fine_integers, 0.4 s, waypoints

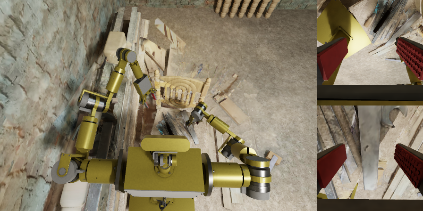R 488 -242 100, 8 3 -100, 30 -95 0, 68. L 458 86 468, -21 -27 -94, 80 -61 0, 70. Camera -151 12 1445, 52 2 -86, 3 -100 -1
48751,-24173,9987,-30887,-4795,-1312,6790,45829,8627,46829,26464,13113,-4668,6968

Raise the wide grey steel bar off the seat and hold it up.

48975,-24012,7494,-30888,-4864,-1342,6975,45794,8527,46828,26465,13094,-4645,7210
